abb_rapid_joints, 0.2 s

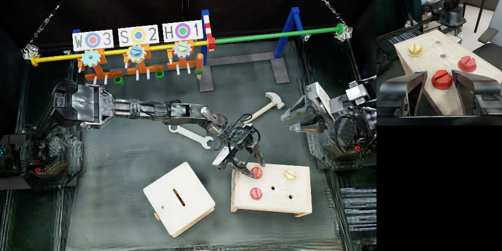R joints 4 -62 52 2 48 -62, -20 -241 260, -8 77 -63, -43 -59 -68, 37. L joints 4 36 -9 -86 43 105, -109 -166 147, -66 -67 -36, -71 70 0, 36. Camera -309 23 1003, 37 -1 -93, -6 -100 -2
T_ROB_R: MoveAbsJ [4.1,-62.3,51.6,1.9,48.4,-61.9], vmax, fine, tool0;
T_ROB_R: g_MoveTo 37.0;
T_ROB_L: MoveAbsJ [3.5,35.6,-9.4,-85.6,43.2,105.4], vmax, fine, tool0;
T_ROB_L: g_MoveTo 36.3;

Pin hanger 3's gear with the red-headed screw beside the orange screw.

T_ROB_R: g_MoveTo 37.4;
T_ROB_L: MoveAbsJ [2.4,34.4,-9.2,-86.9,42.6,106.0], vmax, fine, tool0;
